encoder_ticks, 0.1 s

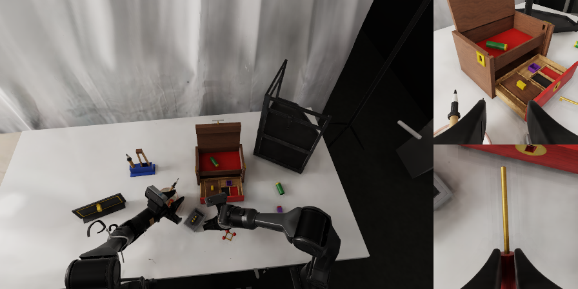R joints 64 102 -59 -18 43 60, 208 -19 52, 24 2 -97, 23 -97 3, 13. L joints -3 80 -17 59 -50 -30, 286 147 150, 65 -66 -38, -71 -70 1, 38. Camera -121 25 1057, 56 -4 -82, -9 -100 -1
2773,3208,1377,1846,2541,2726,13,2015,2960,1855,2719,1477,1707,38

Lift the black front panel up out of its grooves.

2763,3224,1356,1894,2563,2539,0,2015,2960,1855,2719,1477,1707,40
